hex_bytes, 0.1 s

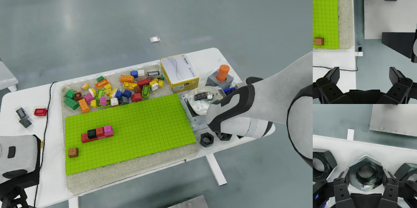R 298 778 385, 0 100 1, -90 0 -44, 52. L -292 506 100, 1 100 -3, 29 -3 -96, 85. Camera 809, 0 82 57, 100 0 0

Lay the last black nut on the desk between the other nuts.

8038007EE8008008003C17E87B381F7FC7FF8174B4
